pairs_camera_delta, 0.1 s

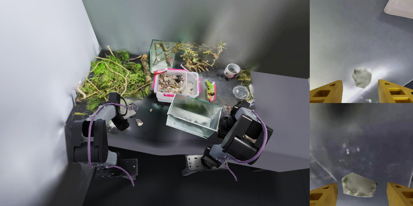R 368 157 904, -8 46 88, -28 84 -46, 50. L -182 118 921, 10 39 91, 62 70 -37, 35. Camera 891, 0 -47 -88

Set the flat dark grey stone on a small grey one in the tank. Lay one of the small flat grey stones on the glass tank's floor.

R: position x=+0 y=-1 z=+3 rotation rx=+1.0 ry=+0.6 rz=+0.1 grip=-5 | L: position x=+4 y=+1 z=+5 rotation rx=-0.9 ry=+0.6 rz=+0.2 grip=-6
